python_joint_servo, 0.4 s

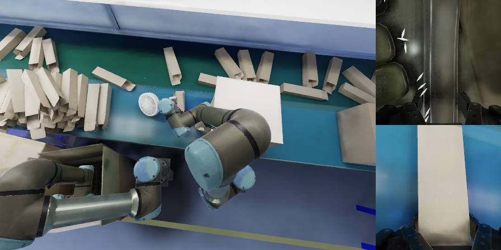R joints 125 -73 128 -153 -106 207, 360 107 27, 27 -16 -95, 11 -97 19, 69. L joints 187 -40 123 -176 -76 13, -258 675 -182, -25 2 -97, -96 7 26, 58. Camera -40 34 972, 34 2 -94, 7 -100 1
right.servo_j([2.187, -1.271, 2.229, -2.671, -1.854, 3.610])
right.gripper.move(0.069)
left.servo_j([3.267, -0.706, 2.151, -3.072, -1.331, 0.221])
left.gripper.move(0.058)

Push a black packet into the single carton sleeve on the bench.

right.gripper.move(0.068)
left.servo_j([3.267, -0.703, 2.150, -3.074, -1.331, 0.222])
left.gripper.move(0.018)
